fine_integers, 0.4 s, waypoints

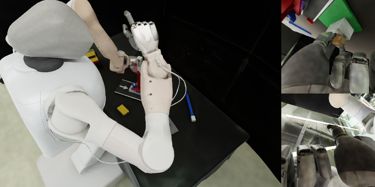R 342 -25 543, 13 99 5, -19 7 -98, 36, tips -48 -74 200, -44 -118 199, -22 -78 97, -3 -80 91, 16 -85 80. L 513 79 55, 25 -42 -87, 87 50 1, 32, tips -45 76 196, -43 117 196, -25 78 97, -3 80 93, 15 86 83. Camera -18 -594 950, 36 49 -79, 80 -61 -1
34248,-2496,54289,-15052,2476,493,3585,-4809,-7438,19987,-4409,-11788,19872,-2184,-7826,9729,-256,-7958,9071,1568,-8549,8016,51267,7877,5548,13386,23150,-3424,3238,-4474,7629,19603,-4306,11735,19637,-2463,7837,9747,-288,8011,9336,1499,8551,8291

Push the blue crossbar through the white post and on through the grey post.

34253,-2486,54300,-15063,2483,493,3831,-4804,-7451,19984,-4396,-11754,19863,-2184,-7826,9729,-256,-7958,9071,1568,-8549,8016,51145,8154,5909,13385,23173,-3430,3550,-4432,7710,19576,-4309,11744,19640,-2466,7842,9741,-289,8012,9335,1498,8551,8291
